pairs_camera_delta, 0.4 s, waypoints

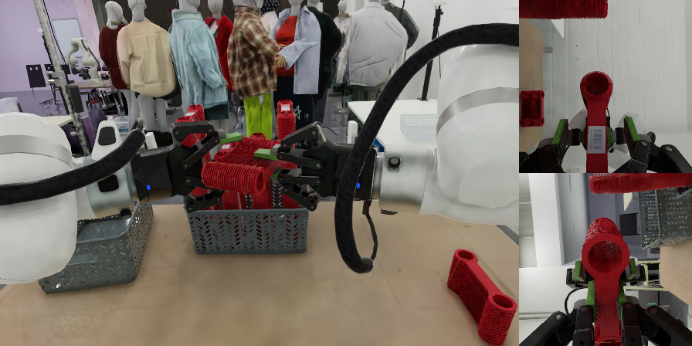R 7 -16 483, -92 -12 37, 5 90 43, 18. L -32 -23 506, 93 -20 32, -5 -90 -43, 63. Camera 507, -5 -90 -42

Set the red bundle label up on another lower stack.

R: position x=+0 y=+0 z=+0 grip=-18 | L: position x=+0 y=+1 z=+1 rotation rx=-0.1 ry=+0.0 rz=+0.1 grip=-53
